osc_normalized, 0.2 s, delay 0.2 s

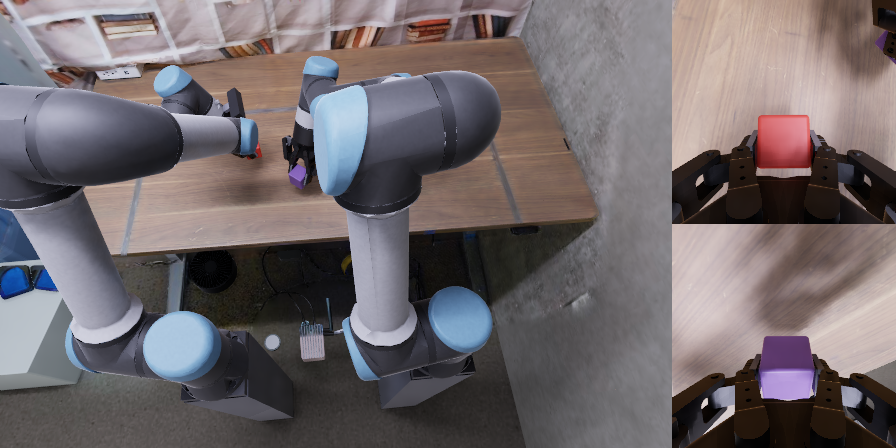R 455 34 75, -32 27 -91, -65 -76 0, 39. L 563 168 74, 6 -41 -91, -99 -17 1, 39. Camera -177 -26 946, 48 -2 -88, -9 -100 -2

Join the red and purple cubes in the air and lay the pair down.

[0.146, 0.076, -0.002, -0.026, -0.016, -0.206, 1.00, 0.000, 0.000, 0.002, 0.000, 0.000, 0.000, 1.00]
